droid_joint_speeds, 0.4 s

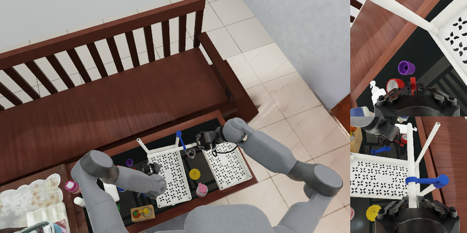R joints 1 44 -46 94 13 -18 -55, 487 -33 276, 10 54 -83, 94 22 25, 16. L joints -14 -64 110 -95 -120 4 -71, 424 282 69, 44 46 -77, -24 -77 -59, 9. Camera 65 52 1461, 44 -1 -90, -3 -100 -1

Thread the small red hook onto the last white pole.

[0.00, 0.00, 0.00, 0.00, 0.00, 0.00, 0.00, 1.00, 0.05, -0.06, 0.09, 0.14, 0.14, 0.04, 0.08, 1.00]
